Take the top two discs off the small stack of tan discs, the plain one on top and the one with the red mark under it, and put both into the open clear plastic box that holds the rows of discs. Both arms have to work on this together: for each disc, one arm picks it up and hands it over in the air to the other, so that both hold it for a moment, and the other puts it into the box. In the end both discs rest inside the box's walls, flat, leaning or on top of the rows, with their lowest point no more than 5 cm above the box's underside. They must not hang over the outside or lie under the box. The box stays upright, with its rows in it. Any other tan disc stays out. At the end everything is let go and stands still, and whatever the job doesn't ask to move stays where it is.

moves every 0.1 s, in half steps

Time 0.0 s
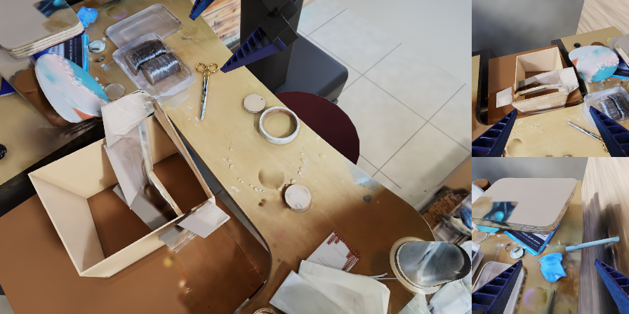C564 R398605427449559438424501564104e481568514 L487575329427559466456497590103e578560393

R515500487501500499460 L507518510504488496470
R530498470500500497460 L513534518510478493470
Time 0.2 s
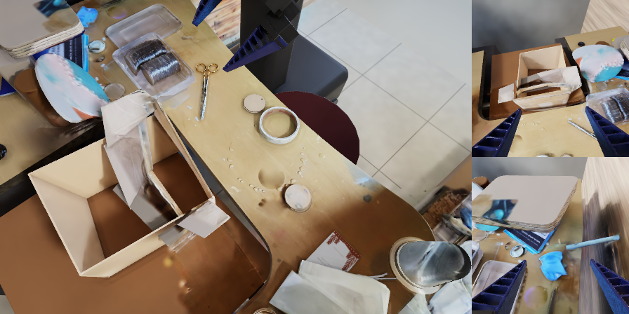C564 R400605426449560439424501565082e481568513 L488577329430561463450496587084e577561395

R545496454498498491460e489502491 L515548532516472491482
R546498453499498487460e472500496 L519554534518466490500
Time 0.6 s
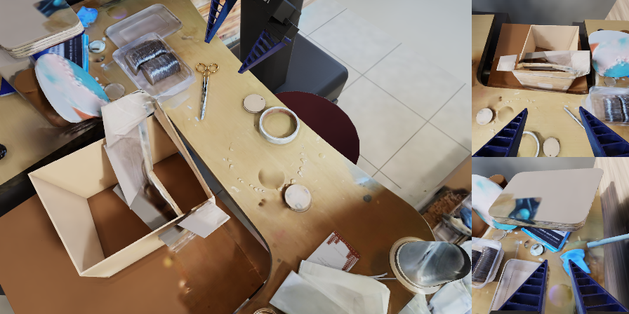C564 R409605417455565438424508564028e479568509 L493588335446571455429491570074e573565403

R547498450501496486491e471500477 L518558535518466490500e489510526
R548500452501496486500e463498485 L516558536516466491500e495504515
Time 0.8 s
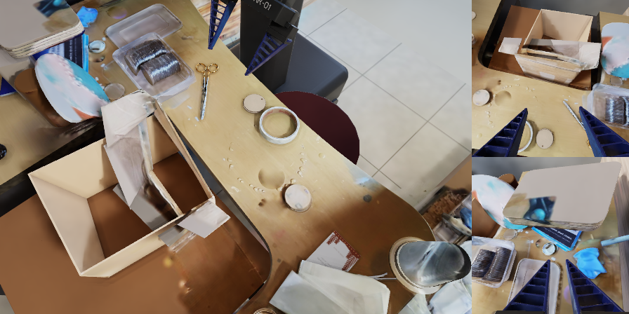C564 R414605412460567438424513563024e477568507 L495594338454575453420489559074e571567406

R545504457504496486500 L519560534516468488500
R548504454502496485500 L518560535519468488500
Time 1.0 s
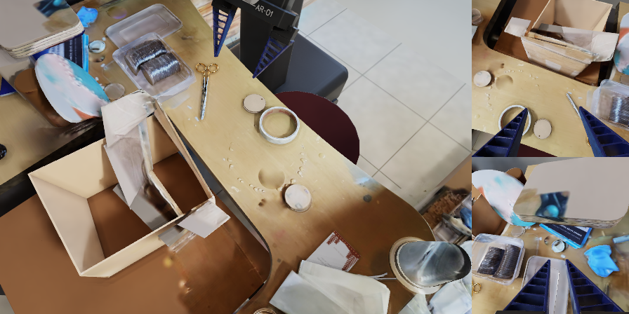C564 R419605408464570438424516563023e474568504 L498600341464580452413489548074e569567409

R546502453499498484500e470498473 L515560532518466490500
R546504453499498484500e462494478 L514560530516464488500e485502492
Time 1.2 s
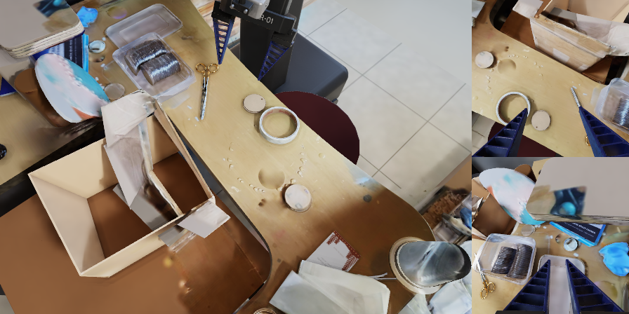C564 R424606403468572438425521562023e472568501 L499606344473584453407490535074e566568410

R545506454502496487500 L514560530518464490500e491498478
R548506454504496486500 L517558525516468488500
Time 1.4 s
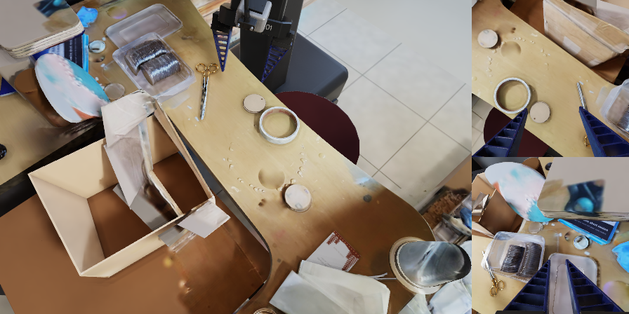C564 R428606399473574438425524562023e470568498 L501612347482588455403492522074e564568409

R548506454502496485500e473492467 L517562528518466487500
R548506454501496483500e463490474 L514562528518466487500
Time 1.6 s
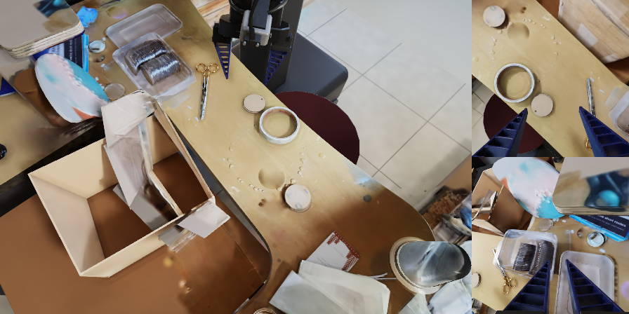C564 R433607394478576438426529561023e468567494 L503619349492591459401495509074e561569409

R545510457502496487500 L511562525516470491500e484498479
R546510456502498487500 L513562523515472492500e496496469
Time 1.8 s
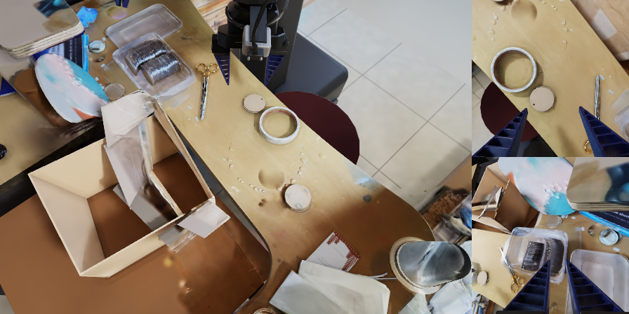C564 R438608389482577439427532560023e466566491 L504625352499593464400497497074e559569408

R548510454502498485500e476488465 L515550514506486492500
R546510456502498485500e466484468 L505540512
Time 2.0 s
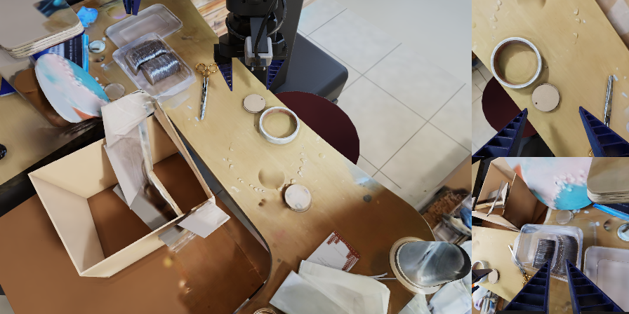C564 R443609385487578439429536561023e464565487 L505629353502594466400500493074e559568406

R542512457502496487500 L503522506e518494481
R546512456501496486500 L504508504e520492471
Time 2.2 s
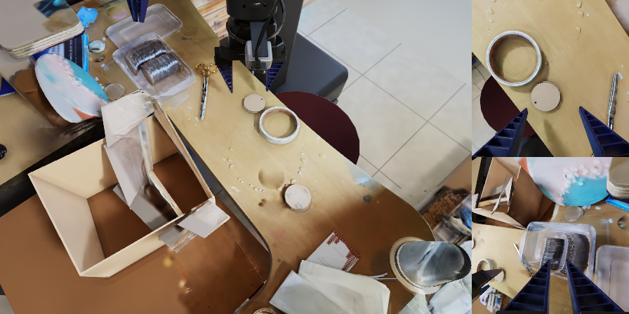C564 R448610380492579439430539560023e462564484 L505632354502594466400500493074e560568405

R546512456501498483500e482484462 L503500497
R546512456502498485500e474480465
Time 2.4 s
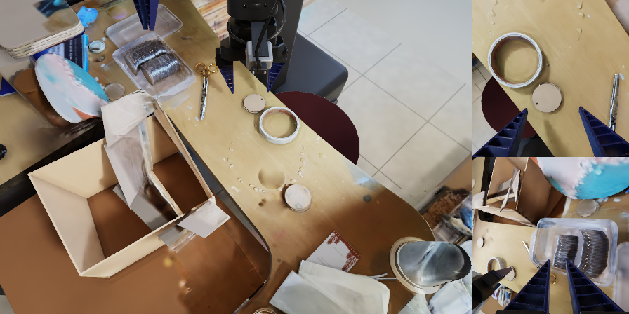C564 R453611376498580439432543560023e461562480 L506632354502594466400500493074e561568404

R532510466502496490500
R528508472500498492500
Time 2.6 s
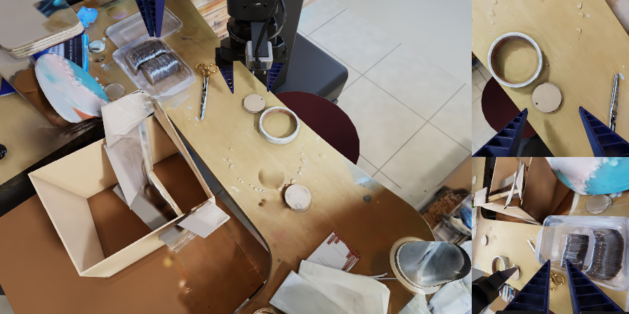C564 R456612372501580440433545559023e460561477 L506632354502594466400500493074e561568404

R514506485
R505502493e483492496
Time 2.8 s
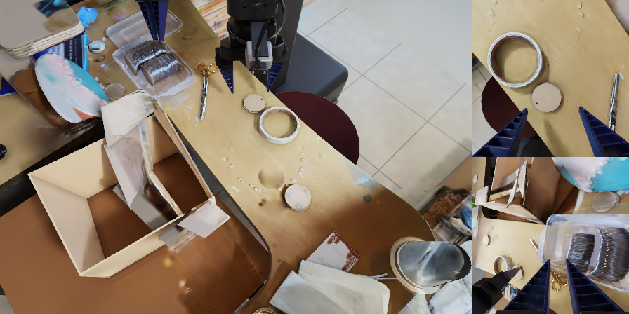C564 R457612371502580440434546559023e460560476 L506632354502594466400500493074e561568404

Re482494500
hold
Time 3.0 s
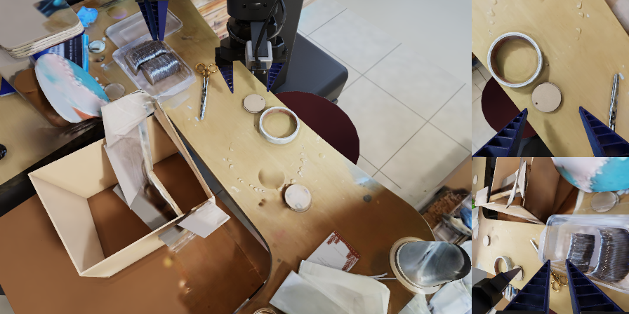C564 R457612371502580440434546559023e458560476 L506632354502594466400500493074e561568404

hold
hold
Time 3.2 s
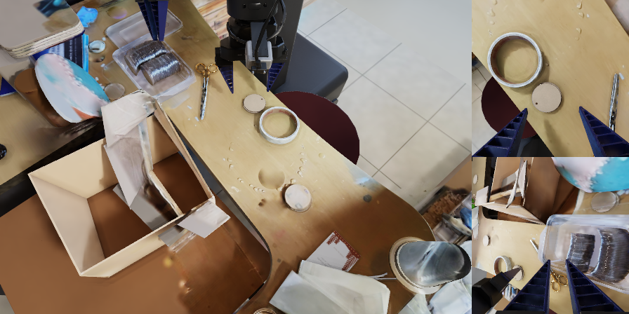C564 R457613371502580440434546559023e458560476 L506631354502594466400500493074e561568404

L501504499
L504508496
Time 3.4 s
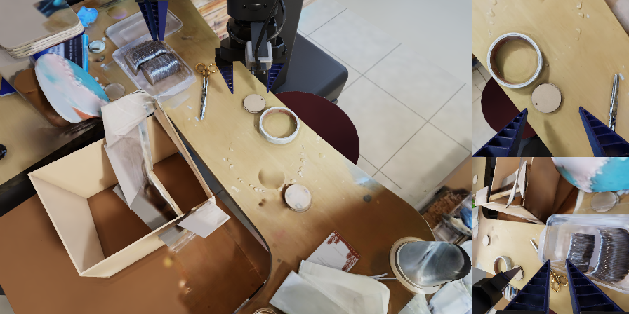C564 R457613371502580440434546559023e458560476 L505632353502594466400500493074e561568403

L507510496
L509510498e517492480
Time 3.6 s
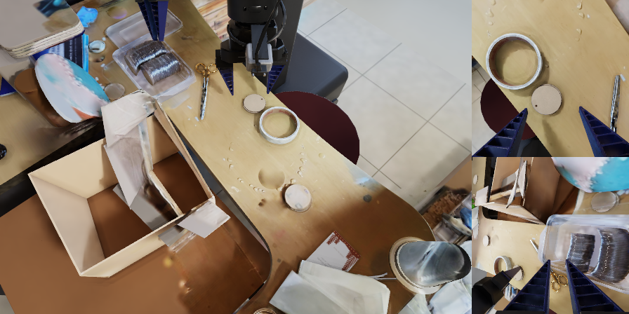C564 R457613371502580440434546559023e458560476 L506633353502594466400500493074e562567403

L511512498e518492475
L509510495
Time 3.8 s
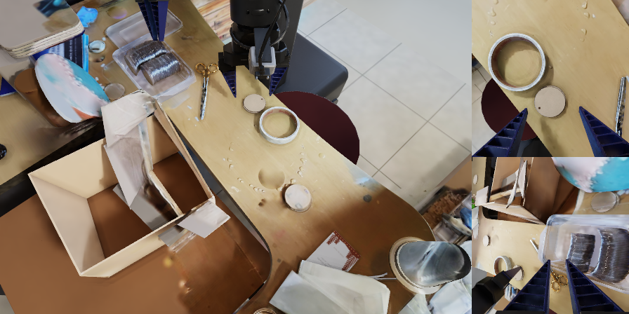C564 R457613371502580440434546559023e458560476 L507634352502594466400500493074e564567401

L504510499
L507512499
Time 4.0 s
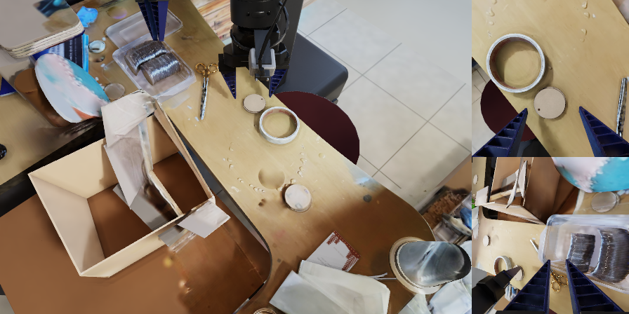C564 R457613371502580440434546559023e458560476 L507635352502594465400500493074e564566400

L509512498
L507512499e511494488
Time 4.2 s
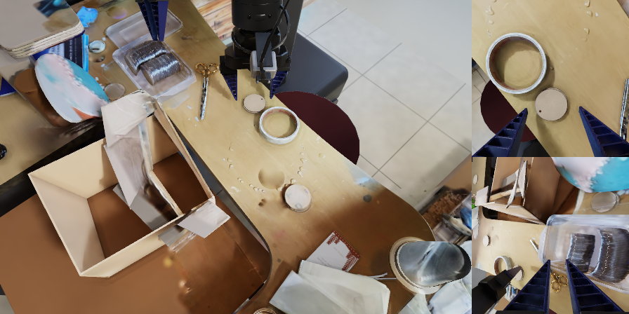C564 R457613371502580440434546559023e458560476 L508636352502594466400500493074e565566400

L504512502e509494486
L501510501
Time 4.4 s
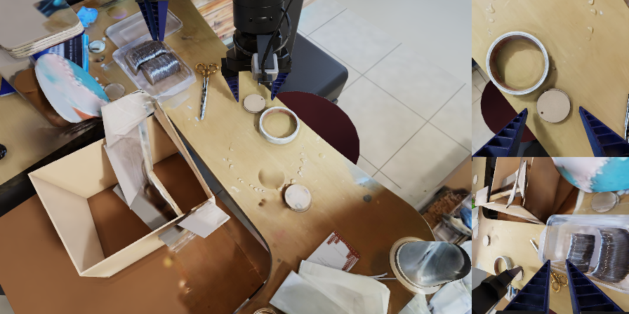C564 R457613371502580440434546559023e458560476 L508637352502594466400500493074e566566399

L499510501
L500510500
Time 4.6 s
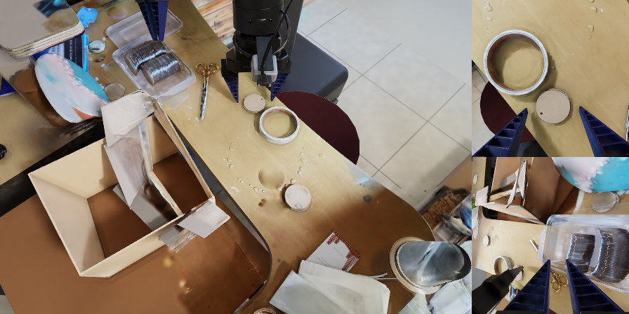C564 R457613371502580440434546559023e458560476 L508638352502594466400500493074e566566399

L500508500
L500506500
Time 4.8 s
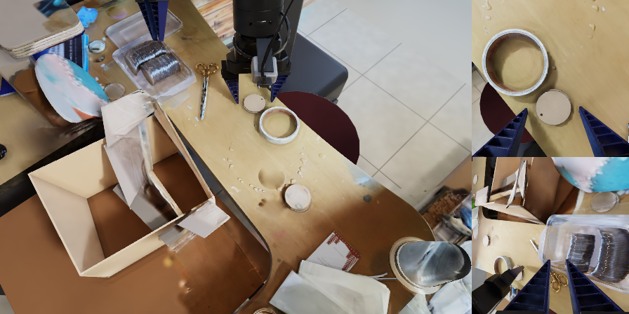C564 R457613371502580440434546559023e458560476 L508639352502594466400500493074e566566399

L499504501
L499504501
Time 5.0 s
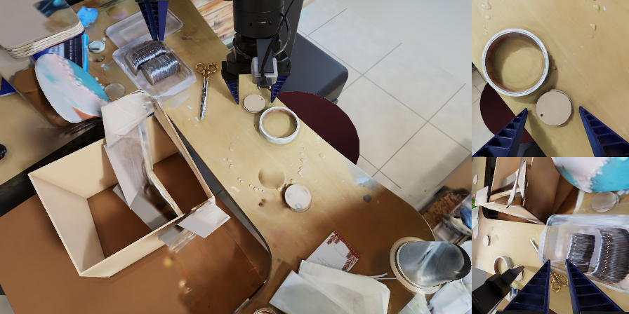C564 R457613371502580440434546559023e458560476 L508639352502594466400500493074e566566399

L499504501e503496492
L499504501e503496489
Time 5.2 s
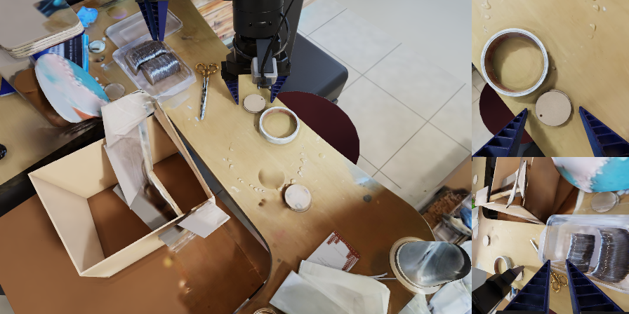C564 R457613371502580440434546559023e458560476 L508639352502594465400500493074e566565398

L500500500
hold
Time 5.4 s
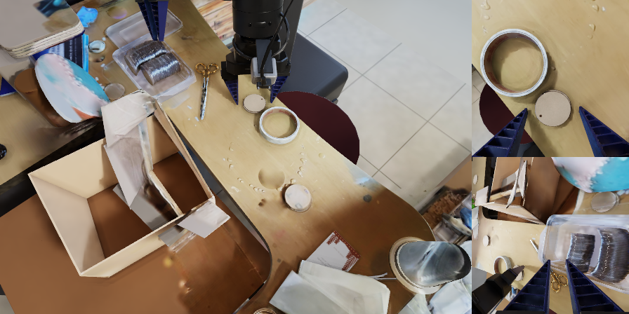C564 R457613371502580440434546559023e458560476 L508639352502594465400500493074e566565397

hold
hold
hold
L500502500
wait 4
L500496500500500500492
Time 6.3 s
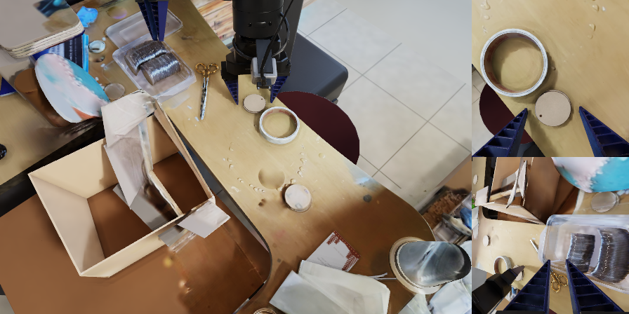C564 R457613371502580440434546559023e458560476 L508639352502594466400500493073e566565397

L501492499500500500492
L500492497500500500485
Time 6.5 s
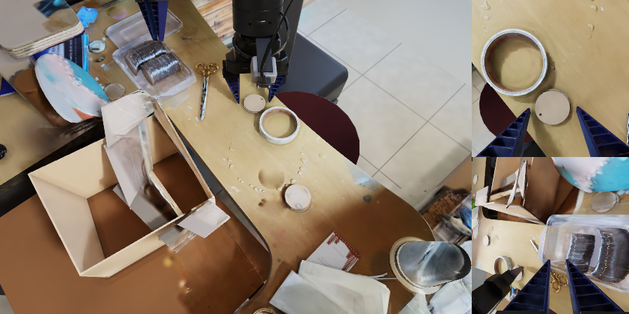C564 R457613371502580440434546559023e458560476 L508638352502594466400500493065e566565397

L500494497500500500489
L501498499500500500494
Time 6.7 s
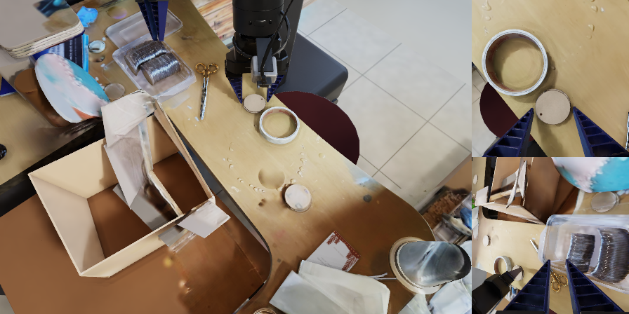C564 R457613371502580440434546559023e458560476 L508638352502594466400500493057e566565397

hold
hold
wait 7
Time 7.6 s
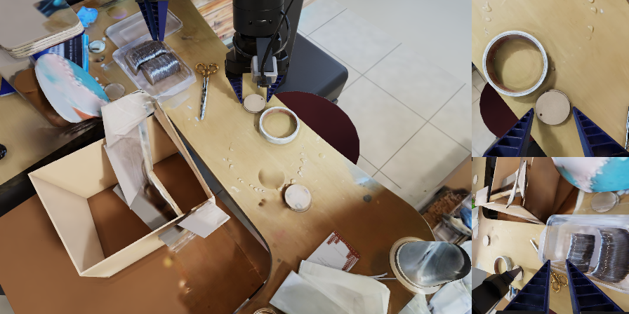C564 R457613371502580440434546559023e458560476 L508638352502594466400500493057e566565397

L500500500500500500486
L500500500500500500486
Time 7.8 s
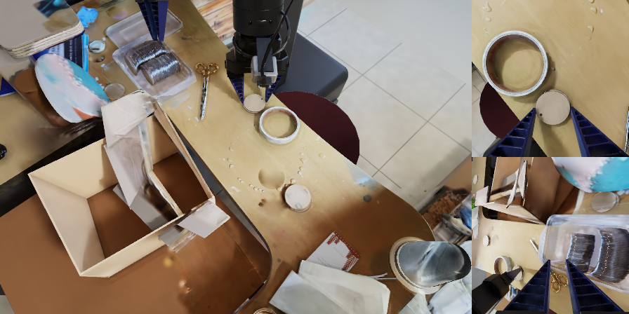C564 R457613371502580440434546559023e458560476 L508638352502594466400500493049e566565397

L500500500500500500492
hold
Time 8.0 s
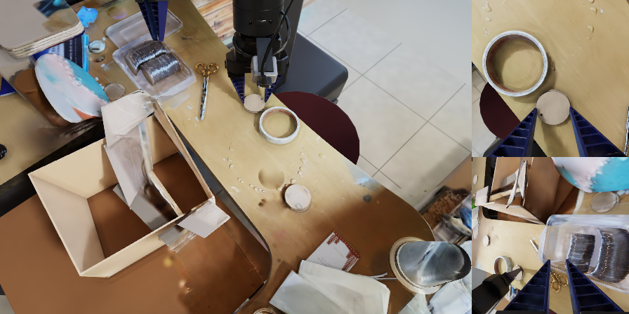C564 R457613371502580440434546559023e458560476 L508638352502594466400500493047e566565397

hold
hold
L500500500500500500506
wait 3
L498490504
L497482505
